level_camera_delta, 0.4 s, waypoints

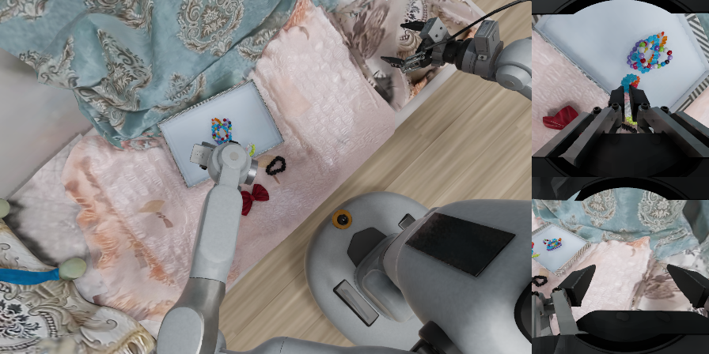R 313 863 448, -70 55 45, 53 -1 85, 98. L -110 1050 196, -11 95 28, 30 -24 93, 10. Camera 1143, 0 99 12, 100 0 0

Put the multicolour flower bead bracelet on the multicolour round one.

L464501533524484494493
